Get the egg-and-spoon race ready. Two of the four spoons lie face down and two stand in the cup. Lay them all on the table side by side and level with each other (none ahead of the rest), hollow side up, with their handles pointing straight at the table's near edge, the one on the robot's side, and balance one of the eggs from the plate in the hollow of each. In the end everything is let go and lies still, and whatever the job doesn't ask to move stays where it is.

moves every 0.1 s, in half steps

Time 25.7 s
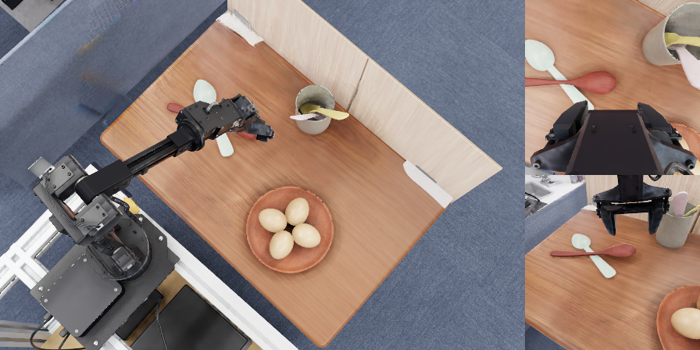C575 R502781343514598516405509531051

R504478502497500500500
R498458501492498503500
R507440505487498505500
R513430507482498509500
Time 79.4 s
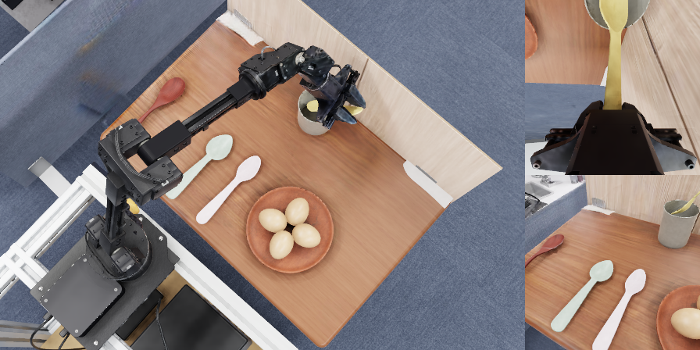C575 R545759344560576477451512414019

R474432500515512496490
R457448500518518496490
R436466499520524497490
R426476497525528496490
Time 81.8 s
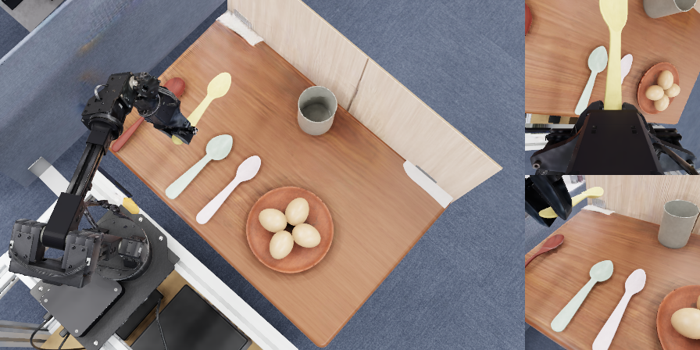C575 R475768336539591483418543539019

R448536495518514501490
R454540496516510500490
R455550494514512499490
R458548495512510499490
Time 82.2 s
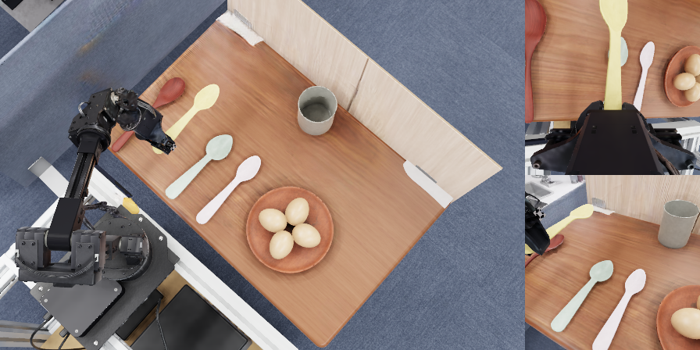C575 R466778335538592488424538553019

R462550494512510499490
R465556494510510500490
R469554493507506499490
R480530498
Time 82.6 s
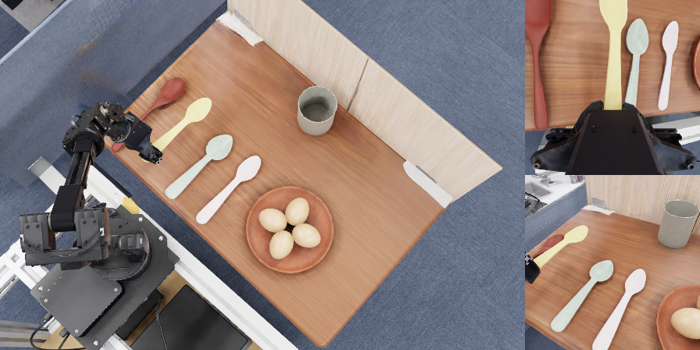C575 R460788335537593491429534562019

R485526497504500499490
R486526498507502499490
R488528497
R487520500503500500490
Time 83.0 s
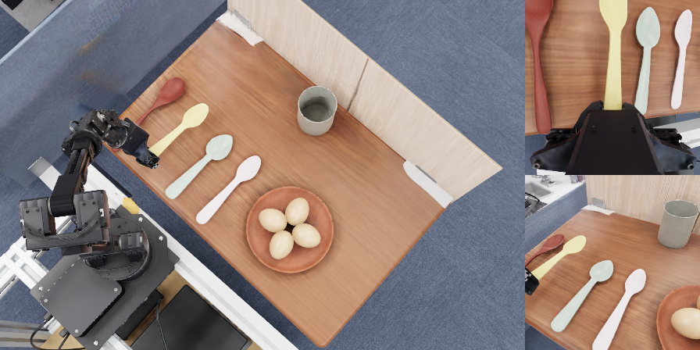C575 R458794334537593492431533565019

R490516500
R493510501
R494510499503498500490
R494512499
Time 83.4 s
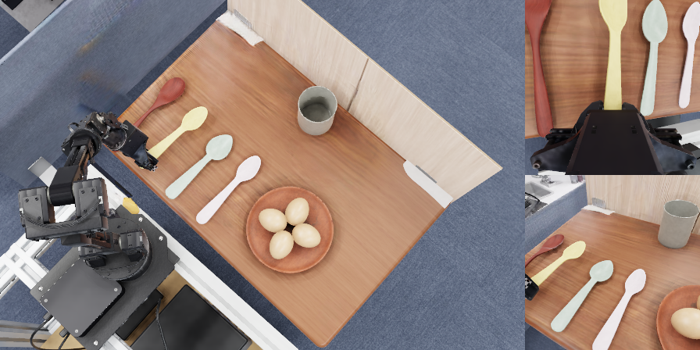C575 R457797334537593492432533565019

R494512499
R494510499503500500490
R497506500
hold
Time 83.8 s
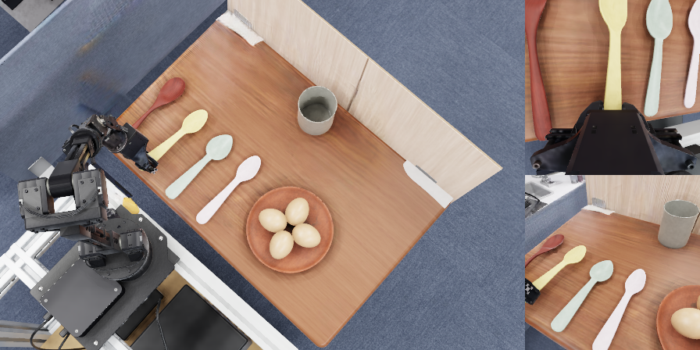C575 R456799334537593491432533566019

R497498502
R496498501
R497496500
R498496501
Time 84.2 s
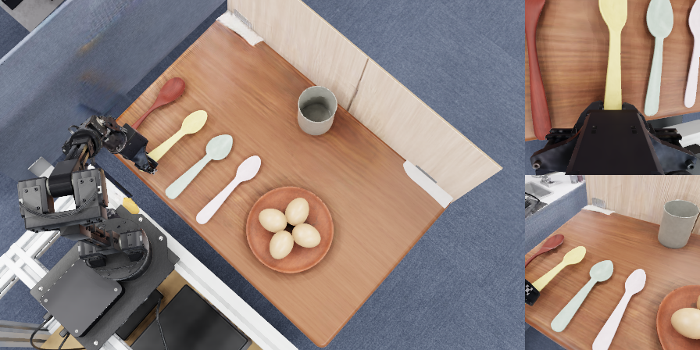C575 R456799334537593491432533566019

R498498504
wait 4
R503504500500496500490
R506506501
R507508499500494500490
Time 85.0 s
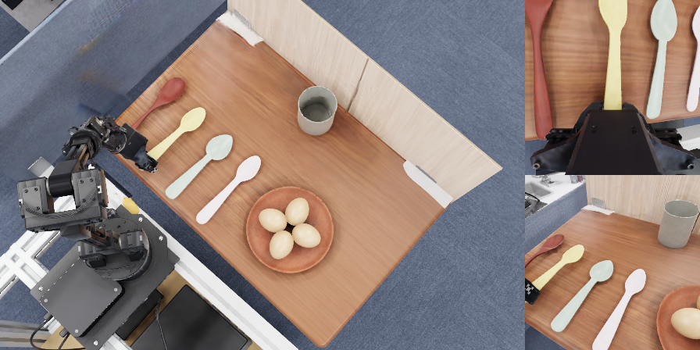C575 R456800334537593494430532564019

R507508502500494500490
R506506501
R502504499
R503502498
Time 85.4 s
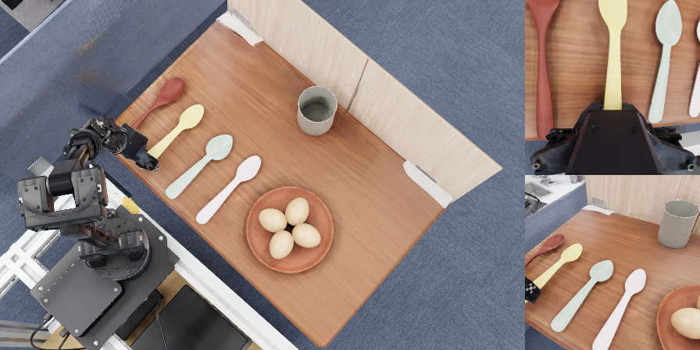C575 R456800335537593496428531562019

R503502498
R503502498
R503502498
hold
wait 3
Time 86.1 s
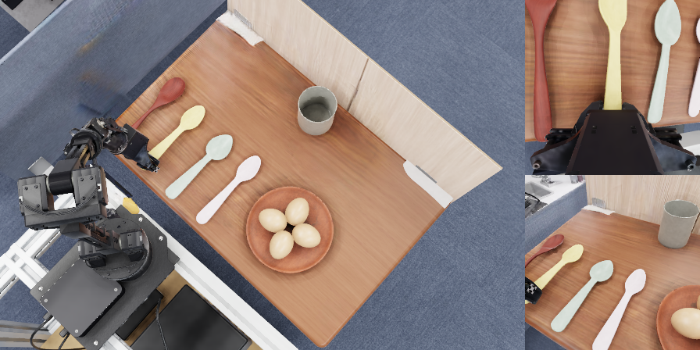C575 R457800335537593496428532562019

R500500500500500500514
R498500501500500500513
R500500500500500500510
hold
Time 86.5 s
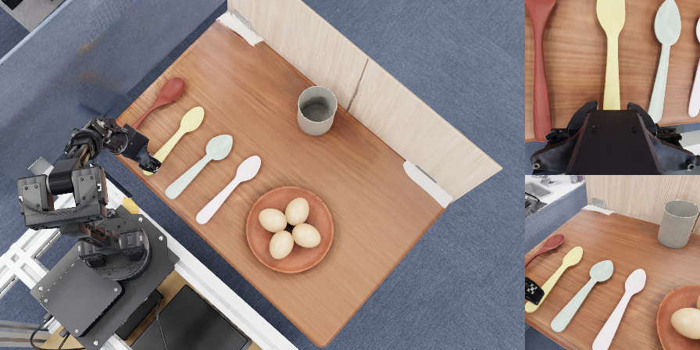C575 R457800335537593495428532562030

hold
hold
R500484503
R501468504501502502500
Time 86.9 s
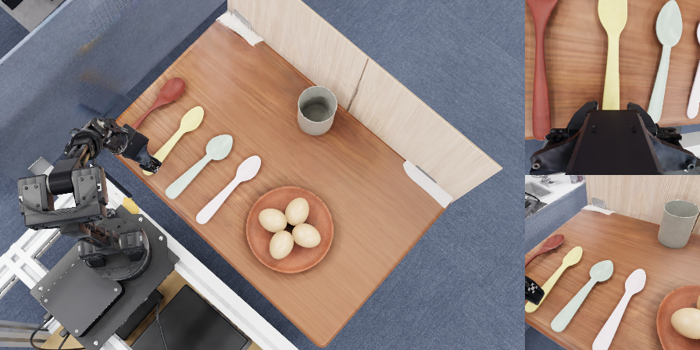C575 R457800334537593494427533559030

R515450506501504504500
R529438505499504506500
R550436502496506511500
R566436497494504515500
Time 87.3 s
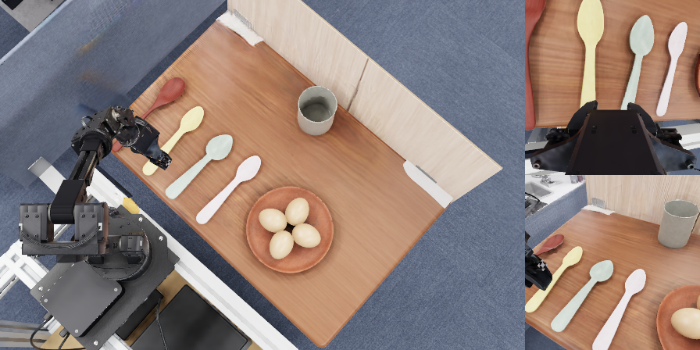C575 R462791333534593488424534555030

R571448490497508515521
R570458486497508515521
R559468484497508512512
R560478479498508514500
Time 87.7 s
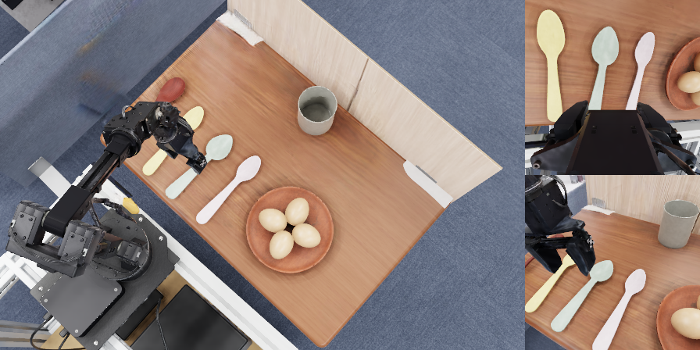C575 R477783330523596482420529552050

R562486475498504517500
R560490473500506516500
R559496472501504514500
R561502468504502515500
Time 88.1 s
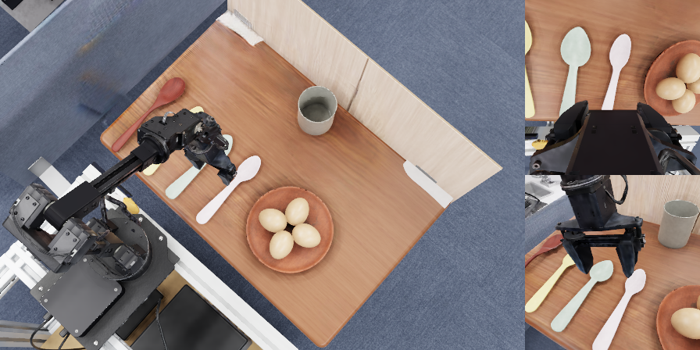C575 R489781324513597481416521550050

R557504468505502513500
R557508463507502512500
R558512460509500511500
R555512460510502510500
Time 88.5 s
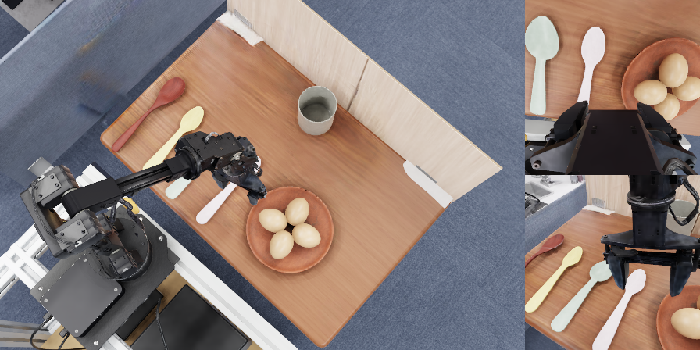C575 R498783317505599484413512547050

R552514457511502507500
R551516452512500506500
R546514454512500506500
R538512458511502501500
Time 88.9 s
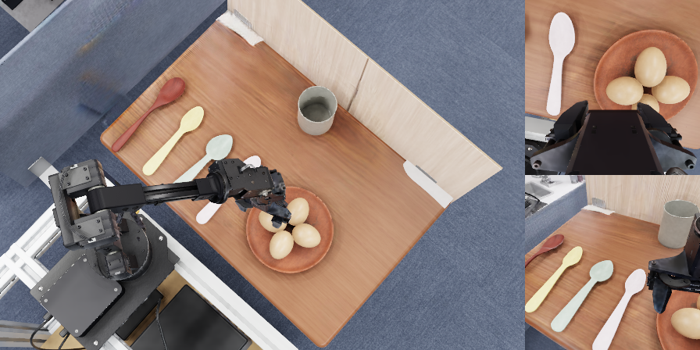C575 R507787308499600491410503544050

R532508460510502500500
R525506467507502499500
R522506473507502499500
R518504481506500498500
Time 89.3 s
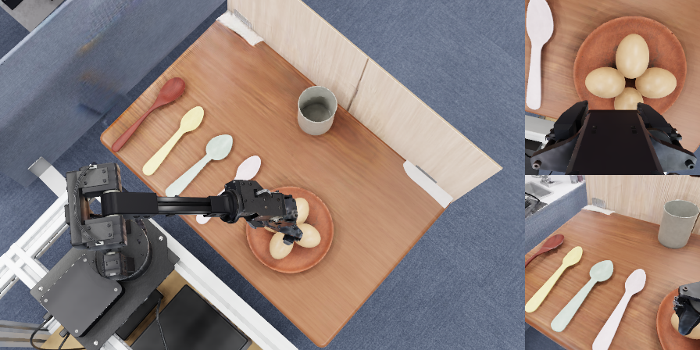C575 R511789301498600496409500542050

R515502483
R511502489506502498500
R511500489506502498500
R512500486
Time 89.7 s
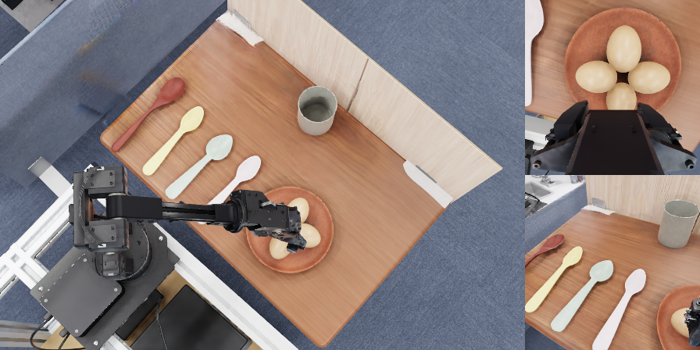C575 R513790298499600498409500542050

R511500489503500498500
R511500491
R508498494
R509496498
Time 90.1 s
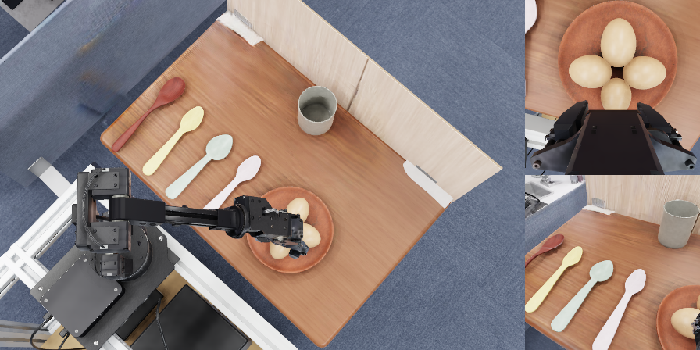C575 R514790296499600498409499541050

R507498502
R505498503
R505496503
R505496503
R504498502
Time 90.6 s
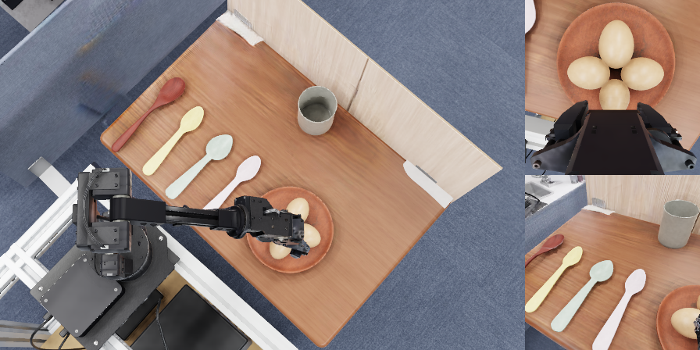C575 R514790296499600499409500542050

hold
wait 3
R496510498503490500500
R493522495503482500500
R492528493500486503500
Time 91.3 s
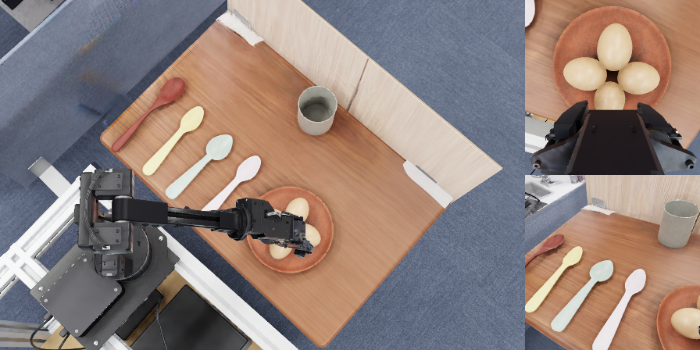C575 R516791296502600501406502534050

R491530495500494503500
R492526499500496503500
R493520498
R494518499
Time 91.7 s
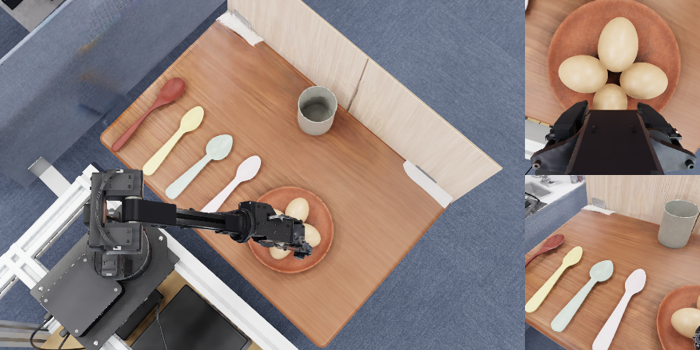C575 R516795295502600500405501532050

R493518501
R493520501
R492520499
R492512499500498503494
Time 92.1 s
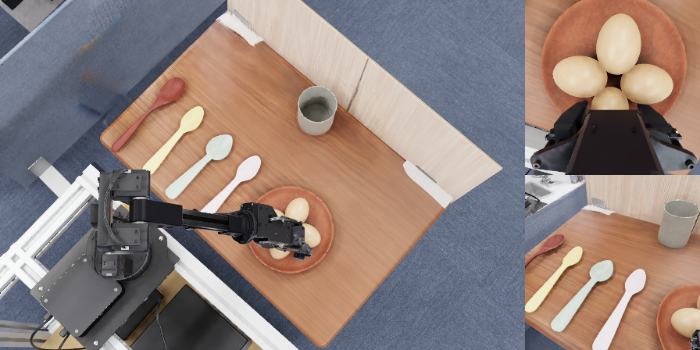C575 R516798295501600500405501532049

R493506501500498503494
R494504499501500502488
R493504501501500502488
R494504499498500501488
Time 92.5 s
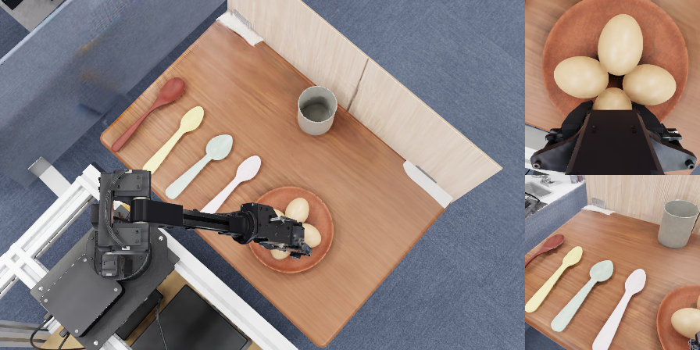C575 R516798295501600501405501531039

R494502499498500501488
R494502499498500501494
R496502501500498500494
R496502501501500502494
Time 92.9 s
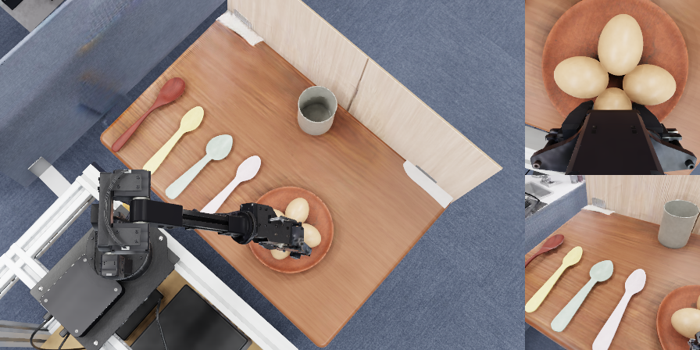C575 R516798295502600501405501531038

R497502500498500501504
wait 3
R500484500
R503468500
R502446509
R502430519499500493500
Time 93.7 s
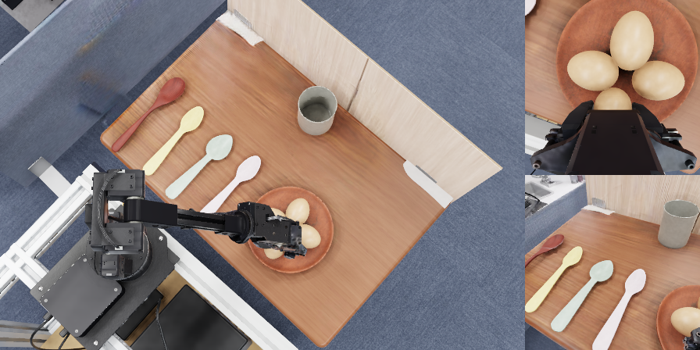C575 R512795295497600501406496533039

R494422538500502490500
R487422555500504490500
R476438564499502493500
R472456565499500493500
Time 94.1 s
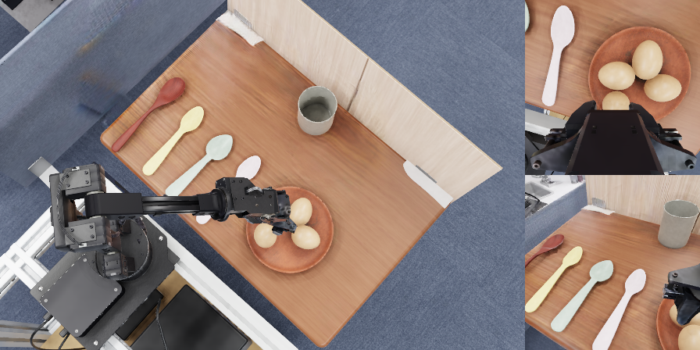C575 R508784305499600500408498539033

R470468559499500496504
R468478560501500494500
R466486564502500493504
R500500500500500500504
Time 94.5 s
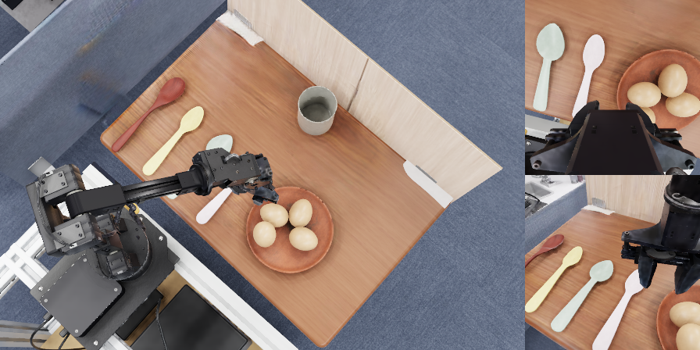C575 R502782316498600500408498540026

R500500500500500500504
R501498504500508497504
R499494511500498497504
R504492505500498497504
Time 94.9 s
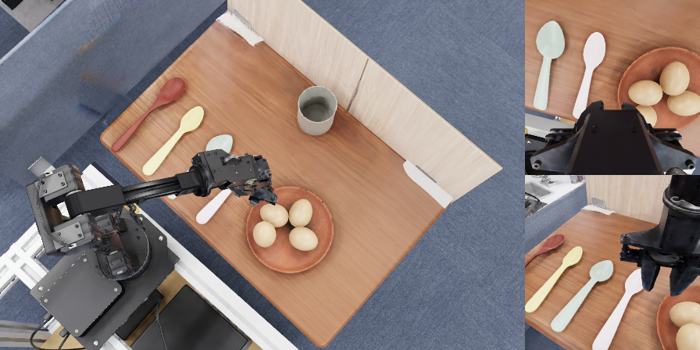C575 R501782315498600500410498543017

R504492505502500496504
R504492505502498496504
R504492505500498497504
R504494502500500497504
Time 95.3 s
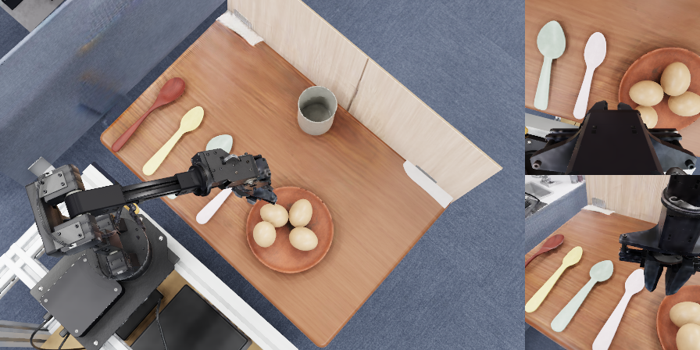C575 R501782315497600500409498542009

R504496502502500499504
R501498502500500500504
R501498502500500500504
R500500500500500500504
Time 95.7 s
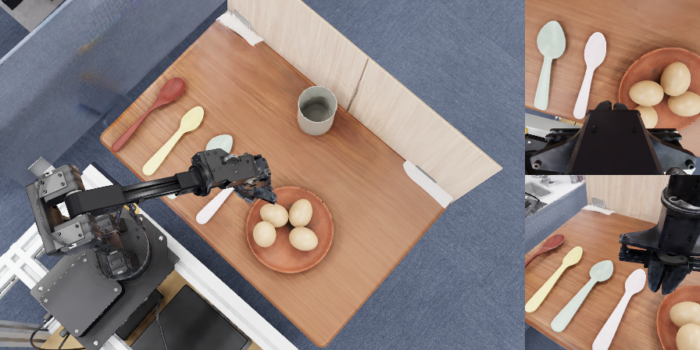C575 R501782315497600500409498542001

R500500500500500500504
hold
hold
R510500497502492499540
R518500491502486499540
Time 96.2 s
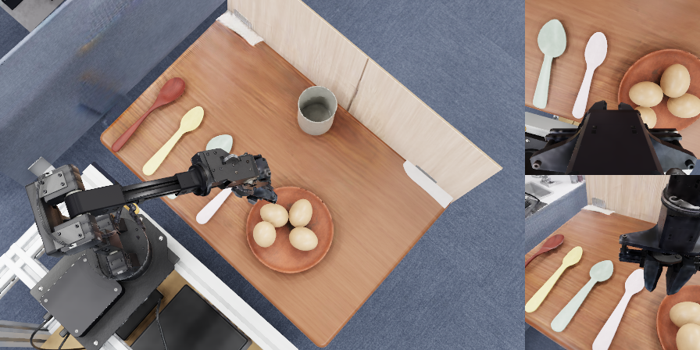C575 R501782315498600500407498538022

R523500484500478500539
R526502482500472500519
R527506479500470500507
R528506478498468501500
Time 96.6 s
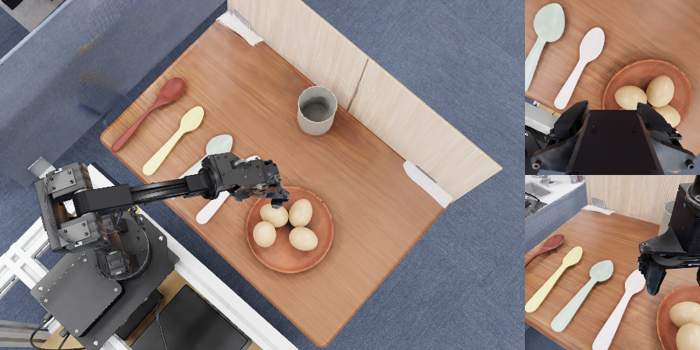C575 R506782313500600500401500515050

R527506476500468503500
R529506475501466502500
R529506475500466500500
R529506475500466500500
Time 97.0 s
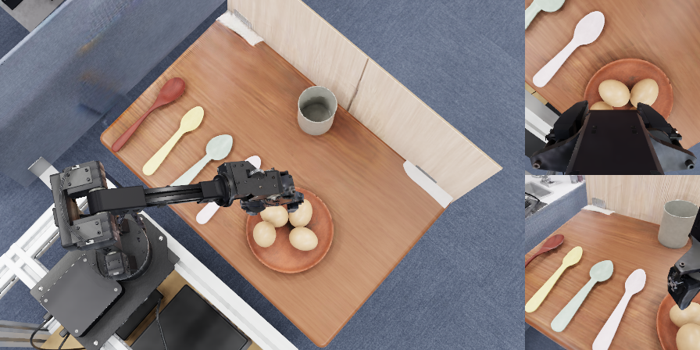C575 R512782310501600500400501490050

R529508475500466503500
R530508474500466503500
R532512475500466500500
R532512475499468498500
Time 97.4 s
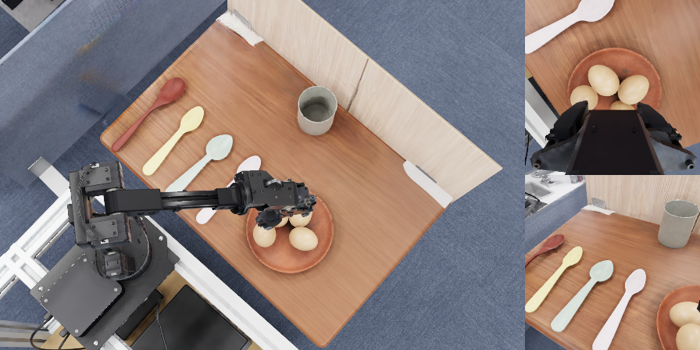C575 R518783305502600500408501460050

R530514474499468498500
R527514476500470500500
R519512482500482500500
R516512485500486500500
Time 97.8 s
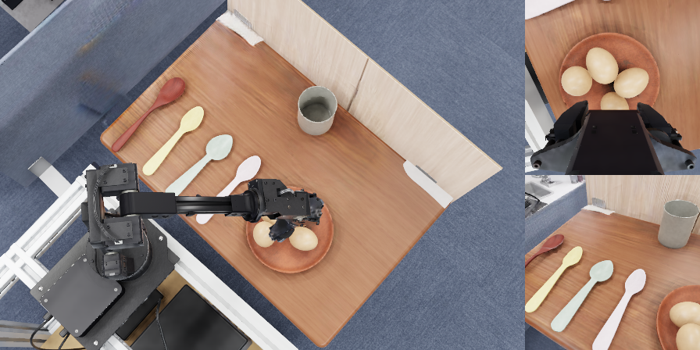C575 R522785302501600500418501443050

R515512486500484500500
R516512485500486500500
R515512486500486500500
R513512487500488500500
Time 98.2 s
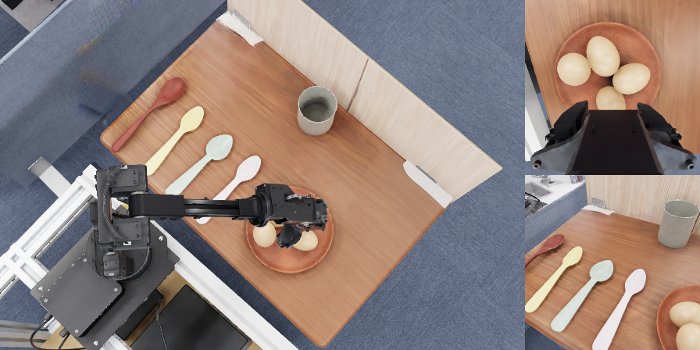C575 R524787301501600501425501434050

R513512487500488500500
R511510489500490500500
R508506491
R502504493
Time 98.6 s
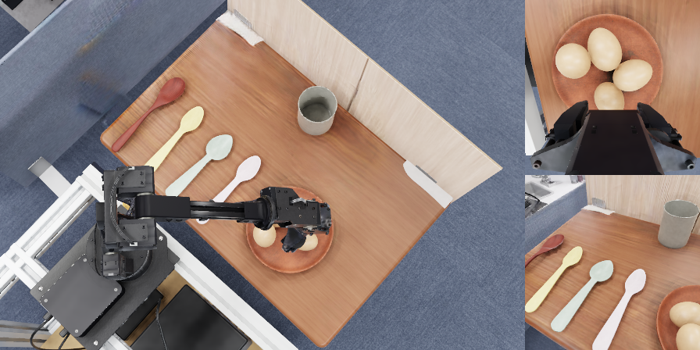C575 R525788300501600501429501429050

R503502495
R502502493
R501502494
R502502496
hold
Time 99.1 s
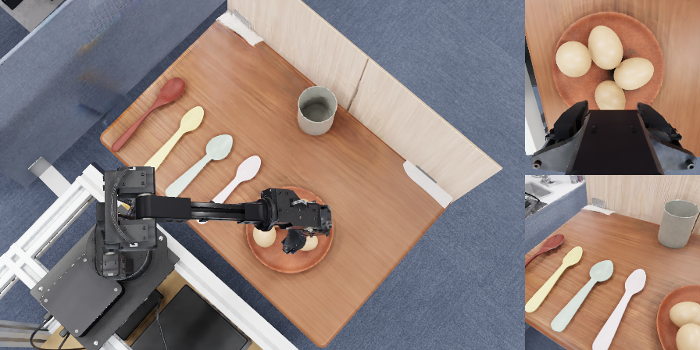C575 R526788299501600501429501430050

hold
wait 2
R494510499498508501500
R489522499498516504500
R489528499498516504500
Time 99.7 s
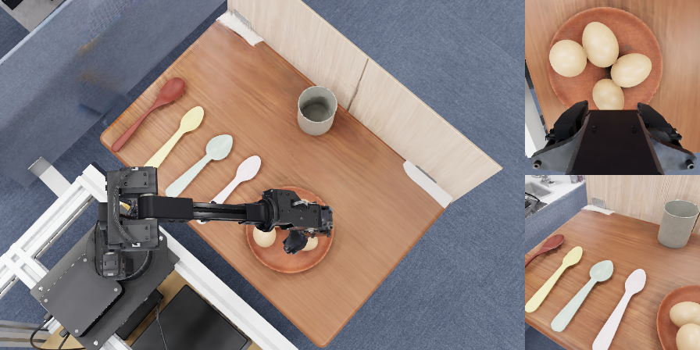C575 R526790299503600500425502434050

R487532500498512504500
R489524499498508504500
R490520500
R494520502
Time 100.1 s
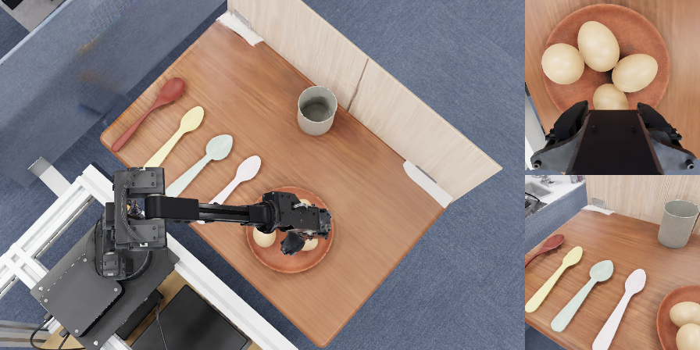C575 R526794299502600500422501438050

R494520502
R491518502
R492516503
R492518503
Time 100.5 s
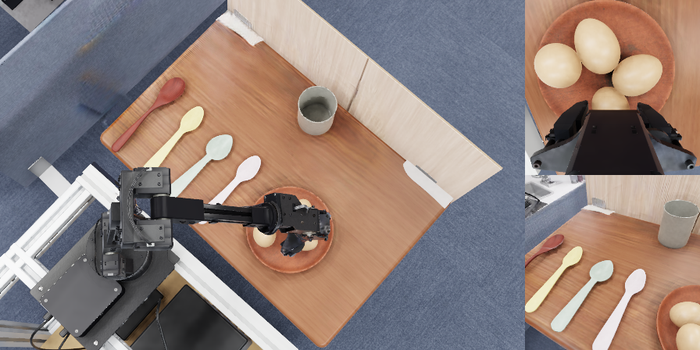C575 R526797299502600500422501438050

R494518502
R493512501501500504494
R492506503501500504494
R492502503500500503488
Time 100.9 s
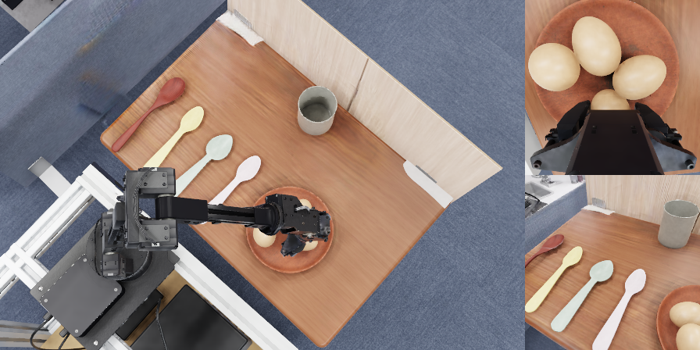C575 R526799299501600499422501438043

R494502505501500502488
R494502502501500502488
R494502502501500502494
R494500502500500500494
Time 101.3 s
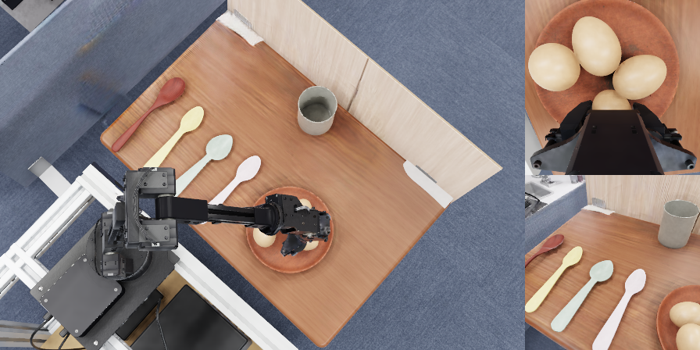C575 R526799299501600499422501438041

R494500502500500500494
R496500501500500503504
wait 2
R504482499500500497500
R504466499
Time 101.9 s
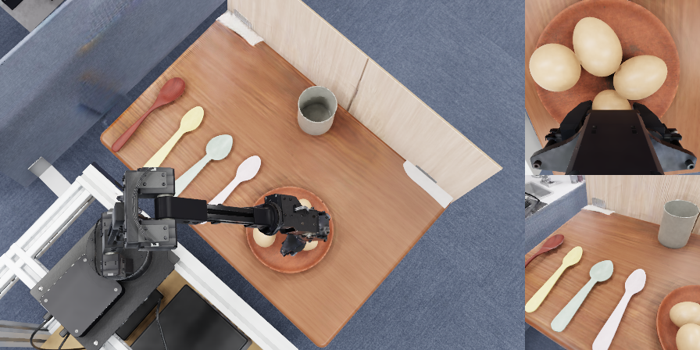C575 R525798298500600499422500438041

R502452506499502498500
R501440514499504496500
R488438527499514496500
R477442536499522496500
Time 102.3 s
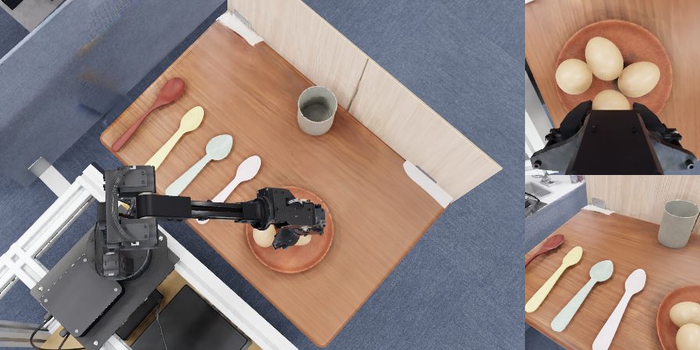C575 R522790301498600499416498446041

R468452550501526494500
R462460555502530496500
R474474538502516499500
R474480541500518497500
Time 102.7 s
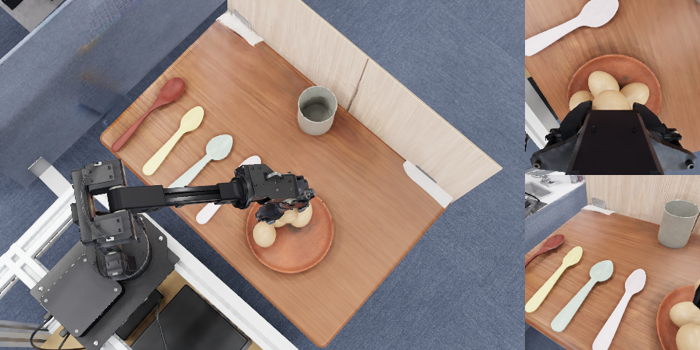C575 R516784309500600499407499463041

R461482551500534497500
R472484542502518496500
R475486542502516496500
R465490553502532496500
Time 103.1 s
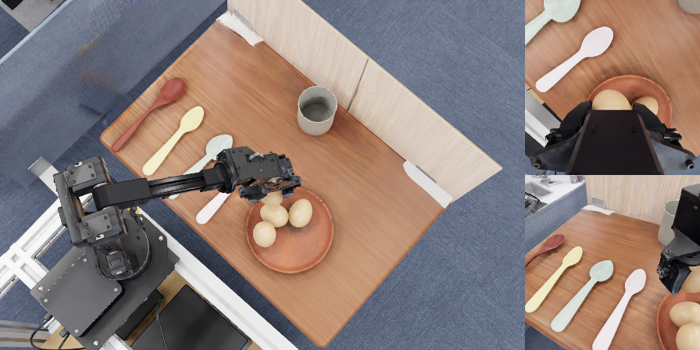C575 R509783317499600498401499484041

R455492563502532496500
R454492561502532496500
R455496563502534496500
R454498564502532496500
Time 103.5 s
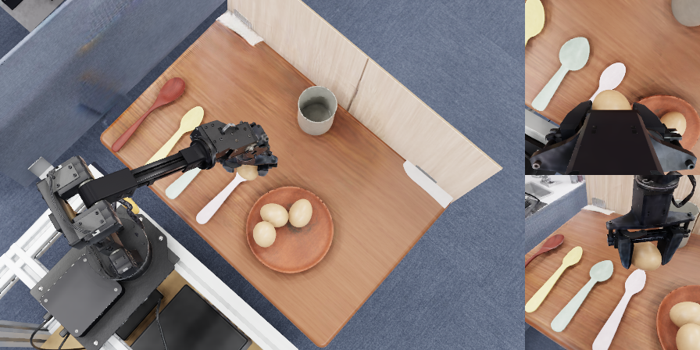C575 R501783327499600498400499509041

R451504561500530497500
R453508560499530498500
R471504538500516497500
R474504541502516496500
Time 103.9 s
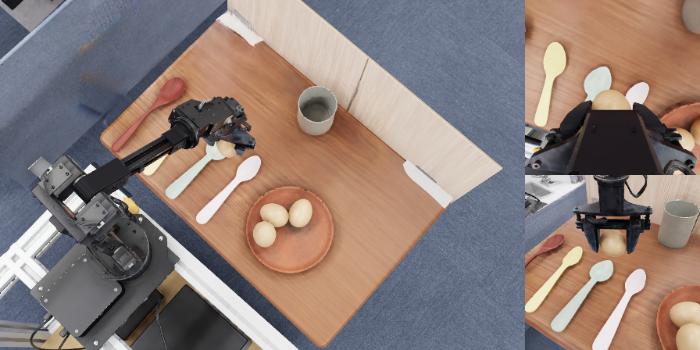C575 R492784338500600500406500534041

R466504554502530496500
R475504542500514497500
R472508542502514499500
R465510553502530499500
